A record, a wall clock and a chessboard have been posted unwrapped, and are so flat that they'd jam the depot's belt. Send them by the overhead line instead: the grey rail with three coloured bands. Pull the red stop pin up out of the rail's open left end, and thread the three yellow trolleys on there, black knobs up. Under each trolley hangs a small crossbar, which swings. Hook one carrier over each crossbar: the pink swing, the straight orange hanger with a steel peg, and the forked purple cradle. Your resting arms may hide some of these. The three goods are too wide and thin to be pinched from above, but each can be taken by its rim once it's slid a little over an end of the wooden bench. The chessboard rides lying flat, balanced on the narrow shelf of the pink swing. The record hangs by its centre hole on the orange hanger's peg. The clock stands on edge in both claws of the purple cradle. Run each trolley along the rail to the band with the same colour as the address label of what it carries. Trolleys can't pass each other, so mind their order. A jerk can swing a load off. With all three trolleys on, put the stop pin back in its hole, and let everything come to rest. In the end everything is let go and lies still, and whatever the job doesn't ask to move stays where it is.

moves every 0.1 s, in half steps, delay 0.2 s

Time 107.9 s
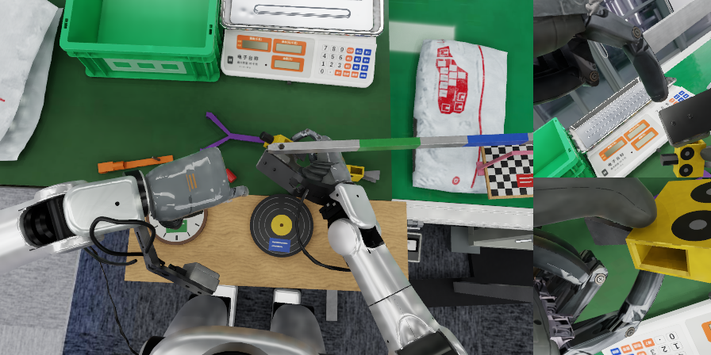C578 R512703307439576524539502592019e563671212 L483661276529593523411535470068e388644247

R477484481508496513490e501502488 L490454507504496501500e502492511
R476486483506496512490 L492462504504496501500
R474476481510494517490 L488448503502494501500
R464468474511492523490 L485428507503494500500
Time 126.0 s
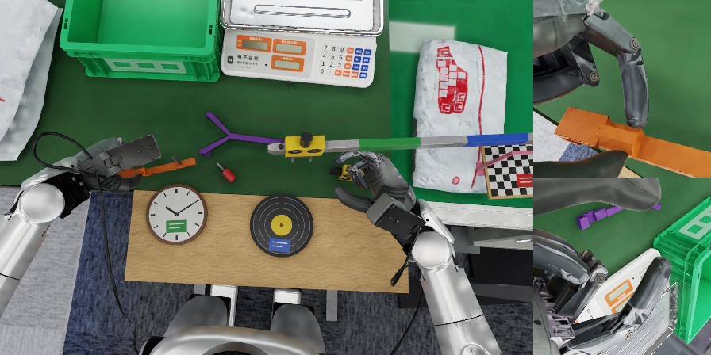C578 R530671286401516502501490599034e583671201 L440709297552583481515469406014e389658223

R482516480512500469500 L560482481477500481490
R489510485510500480500e525492496 L548484488483500486490
R490510486510500480500e528490498 L547484489483500486490
R486512485513500468500 L559482483476498483490
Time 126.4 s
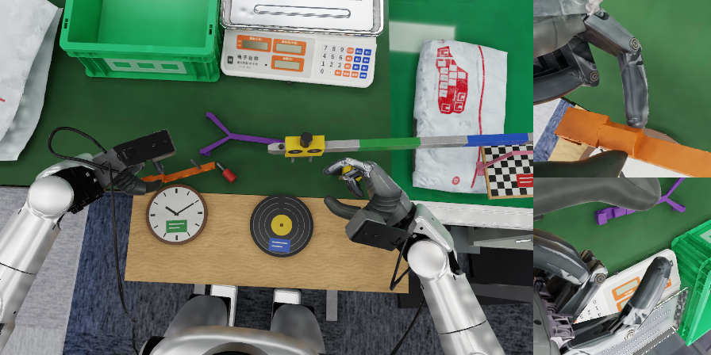C578 R526674283406533504498483599034e586670199 L451706293560574470511455411014e394658225

R489504487509498477500 L528488495483498493490e447450568
R491504489510498480500 L513486507486498495490
R485510487514500470500 L545480493479498485490
R488504489510500480500 L540486492484500488490
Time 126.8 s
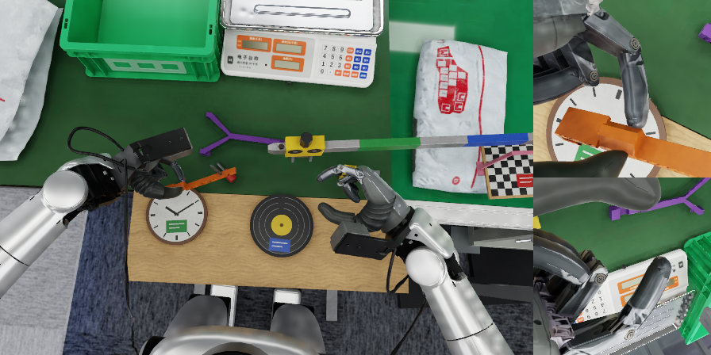C578 R524676280413549506495477597034e590669198 L461703289568561460505441419014e389653234

R490504490508498479500 L541484495487500488490
R488508489512500469500 L556482484478498482490
R491500491511500478500 L547488487482500487490
R489500492511498478496 L546486491484500488490e517490527
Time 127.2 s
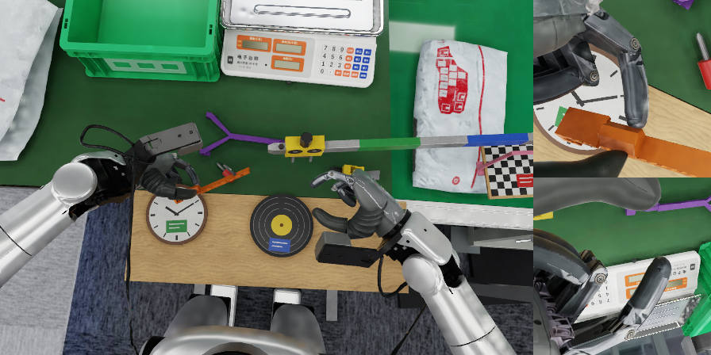C578 R522678278423563511490472595034e591668198 L470700286574547452499430429014e390651240

R486504492514498470500 L558482485477498484490e525492527
R489498495510498480500 L545484493485498487490
R491496496510500480500 L546486491485498487490
R486498495514500470500 L559484483477498481490
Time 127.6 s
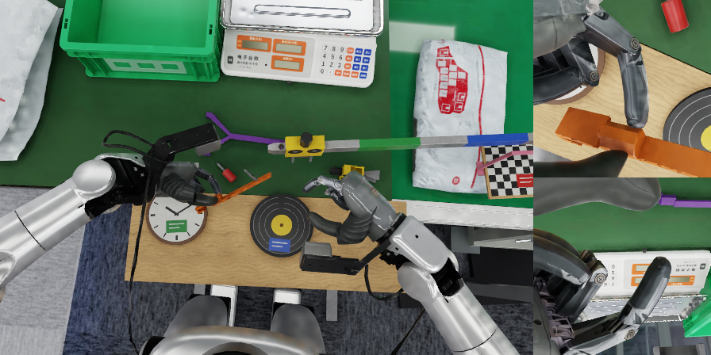C578 R519679277436575516484467593034e593667198 L479697282578532447492420440014e394650244

R489496495510498480500 L549486483483502486490e524492522
R488494496511498478500 L520496492493502495490e503482527
R485498497515500469500 L499496512
R478492497517498466500 L496498512
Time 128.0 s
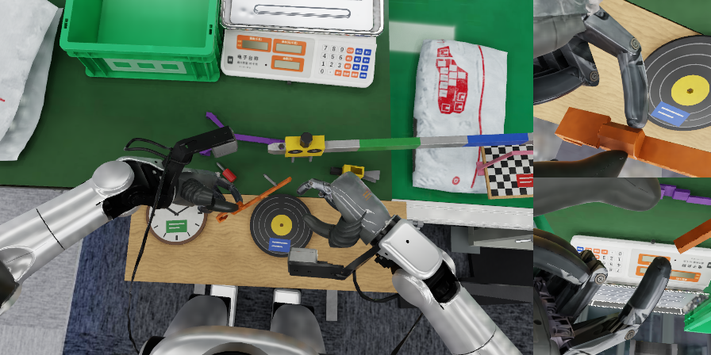C578 R517679276449584521478464591033e594667200 L488695278581517443483414451014e399650246

R480494498517498466500 L499500504
R476490500517498466500 Le493484517
R474492499517498466500 Le494482518
R473490500519498467500 L497498508
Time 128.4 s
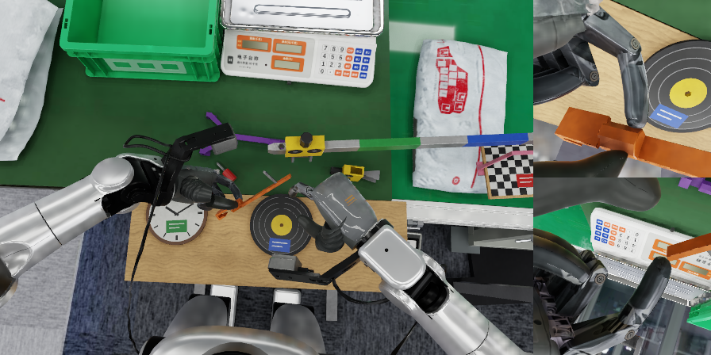C578 R514680276473591531468461587033e593667204 L488694279581517444484414451014e399649248

R473494500517498466500
R470496501517498466500e484488557 L501504496
R468498500519498467500e482484563 L501502496
R472502502519498467500
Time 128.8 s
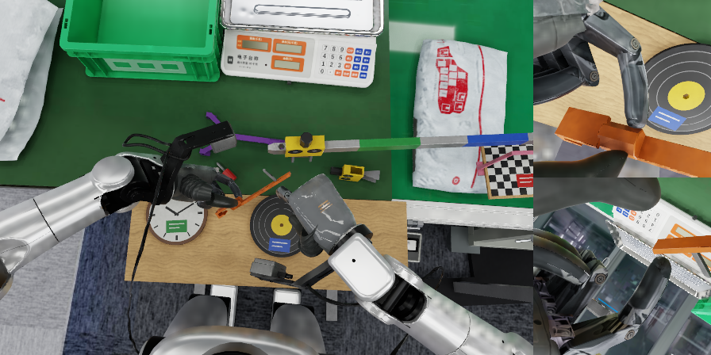C578 R509680275497591541458461582033e589666212 L488694280581518444484415450014e398647249

R472506502515498472500
R476504500510498480500
R483506500508498486500e483490530
R487508501507498487500e489490526
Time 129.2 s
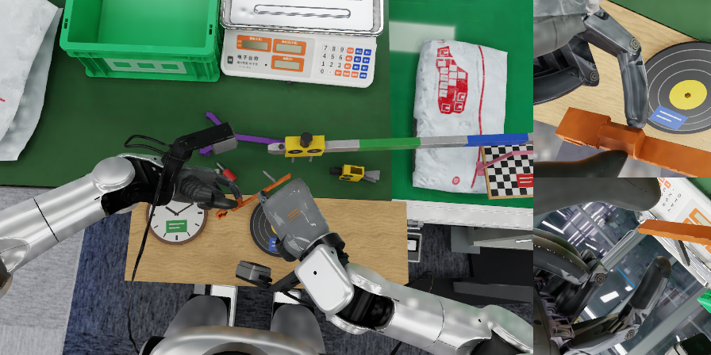C578 R504682275516585551449463578033e584665221 L488694280581518444484415450014e398647250

R490506500507498487500
R488504499507500490500
R488506499504500491500
R488508499504500491500
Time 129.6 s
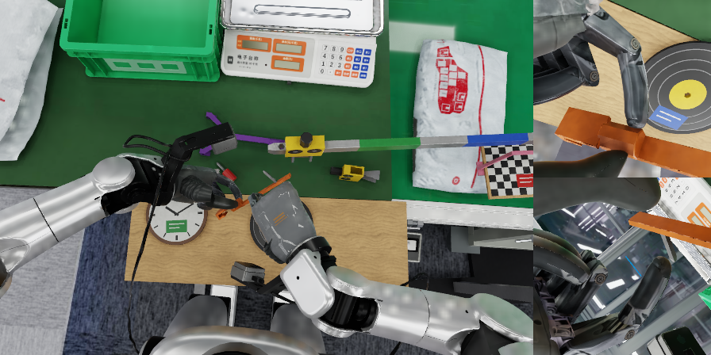C578 R502683275524580555445464576033e581664225 L488694280581518444484415450014e398647250

R490506500506500492500
R494502498
hold
hold
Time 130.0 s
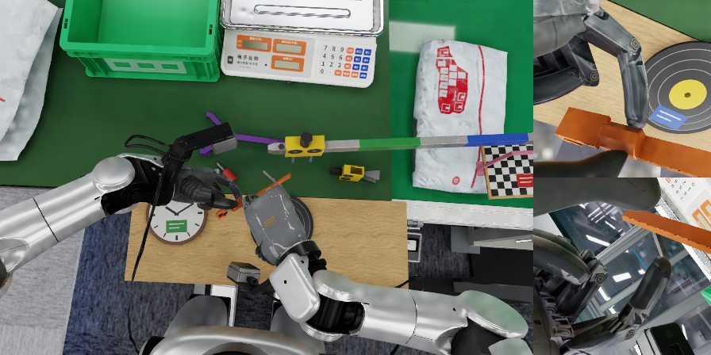C578 R500685275529577557444466575033e578664226 L488694280581518444484415450014e398647250

hold
R485508514500498500490
R475514524500496500490
R474516526
R485508514
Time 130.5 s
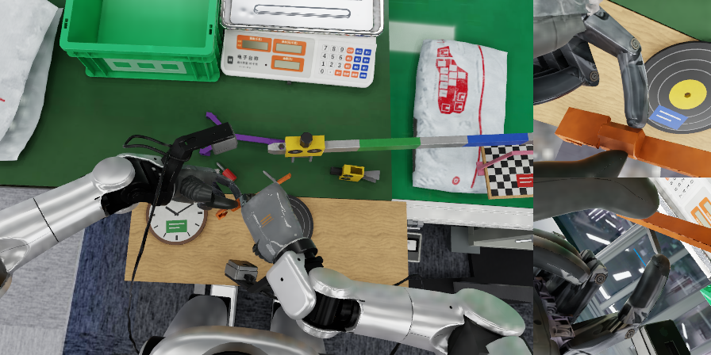C578 R498686276529577557443465575025e577664226 L488694280581518444484415450014e398647250

R492510511
R493516513
R496518512
R497510508
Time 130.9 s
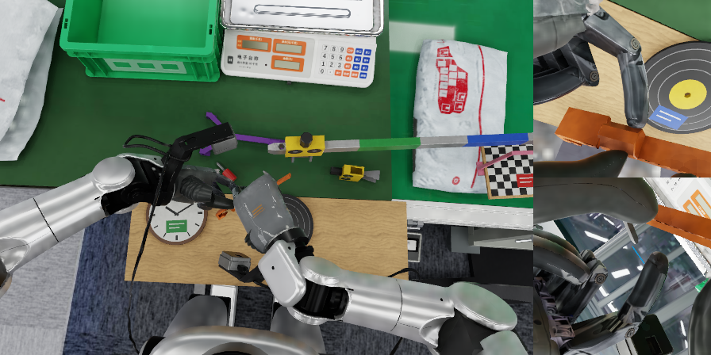C578 R496688280528577558443465574023e574663228 L488694280581518444484415450014e398647250

R501508506
R503510507
R504512508
R507512507
